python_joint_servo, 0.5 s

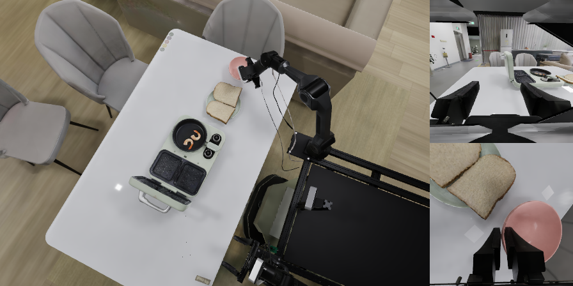R joints -26 120 -92 21 51 -86, 448 -467 67, 36 9 -93, 69 -69 20, 5. L joints 0 -1 3 5 4 -4, 184 286 193, 100 -3 -3, -3 -100 -4, 83. Camera 301 187 1202, 12 -24 -96, -90 -44 0
right.servo_j([-0.461, 2.087, -1.608, 0.359, 0.895, -1.497])
right.gripper.move(0.005)
left.servo_j([-0.005, -0.023, 0.056, 0.083, 0.070, -0.070])
left.gripper.move(0.083)

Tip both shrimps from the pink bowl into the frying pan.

right.servo_j([-0.468, 2.096, -1.589, 0.356, 0.926, -1.493])
right.gripper.move(0.000)
